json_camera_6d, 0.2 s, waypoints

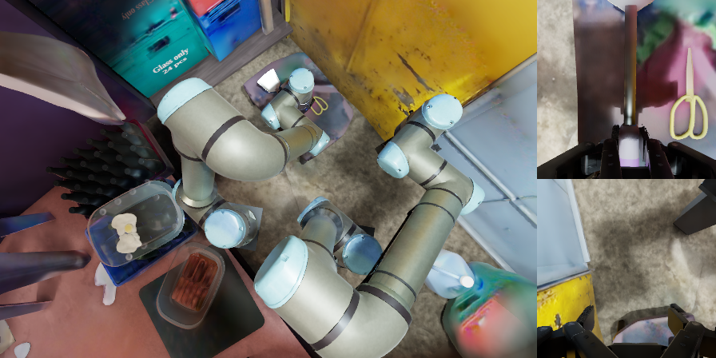R 399 -111 917, 9 11 99, -88 48 3, 85. L 125 -259 1167, 9 11 99, 78 -62 0, 25. Camera 1391, -9 -11 -99
{"right": {"position": [0.399, -0.111, 0.917], "rotation": [0.470, 0.871, -0.141, -0.878, 0.478, 0.027], "gripper": 0.085}, "left": {"position": [0.125, -0.259, 1.167], "rotation": [-0.616, -0.774, 0.143, 0.782, -0.623, -0.001], "gripper": 0.025}}

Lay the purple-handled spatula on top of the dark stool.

{"right": {"position": [0.399, -0.111, 0.917], "rotation": [0.469, 0.872, -0.141, -0.879, 0.477, 0.026], "gripper": 0.086}, "left": {"position": [0.125, -0.258, 1.178], "rotation": [-0.617, -0.773, 0.144, 0.782, -0.624, 0.001], "gripper": 0.010}}
